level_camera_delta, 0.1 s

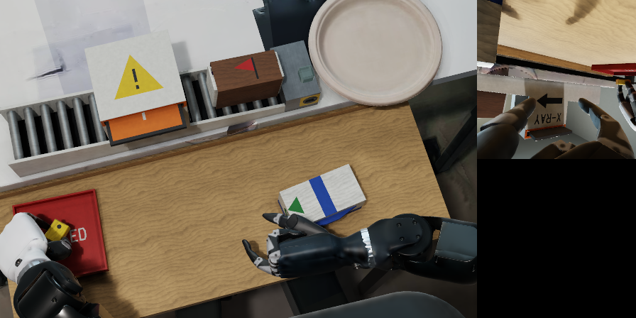R 29 1100 255, -70 39 60, -62 10 -78, 43, tips -15 79 179, -17 139 189, -23 86 125, -40 84 125, -57 84 117. L -282 1138 258, 35 86 38, -78 4 62, 25, tips 21 97 169, 22 148 174, 26 105 118, 46 107 114, 62 108 107. Camera 1121, 0 95 32, 100 0 0

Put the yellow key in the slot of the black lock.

R506507497503497499502t500500500i500500500 L499498502500500500475
